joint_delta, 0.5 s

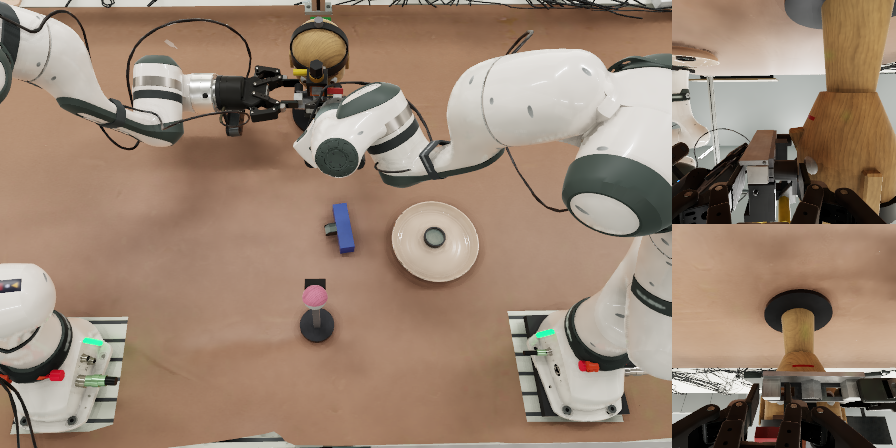R joints 70 22 -17 -115 -79 142 -58, 497 -41 195, 79 -2 -61, 4 100 1, 28. L joints 12 48 -37 -108 -90 116 -26, 526 52 188, -5 -100 3, 100 -5 1, 57. Camera -202 -9 1072, 42 -2 -91, -3 -100 1

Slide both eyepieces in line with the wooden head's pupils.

R514470503478517484492499 L517480508483517489510499
